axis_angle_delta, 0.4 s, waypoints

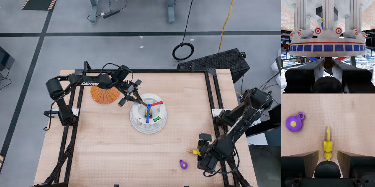R -179 -292 50, 3 17 -99, 98 -19 -1, 35. L 81 29 152, -54 -76 -36, 82 -58 1, 13. Camera -265 1 1040, 41 3 -91, 1 -100 -2

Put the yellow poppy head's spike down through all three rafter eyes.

right position: 0.1 0.7 -3.3; rotation: 0.42 -0.45 0.79 0.2; gripper: 3.6
left position: 0.0 0.0 0.0; rotation: -0.18 -0.21 -0.96 0.1; gripper: 0.0
